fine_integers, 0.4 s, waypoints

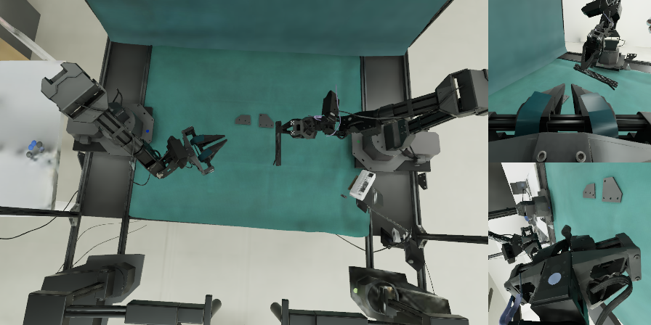R -3 -90 140, 5 88 -47, 27 -47 -84, 7. L -65 95 192, 51 -86 -2, -86 -51 -4, 9. Camera -313 13 1048, 21 1 -98, 6 -100 0
-330,-9048,13961,-20536,-2492,-2248,690,-6450,9474,19224,16003,-9593,16026,923

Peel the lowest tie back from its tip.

3234,-6808,15081,-18498,472,-2598,0,-7513,7371,18296,16559,-8675,16723,852
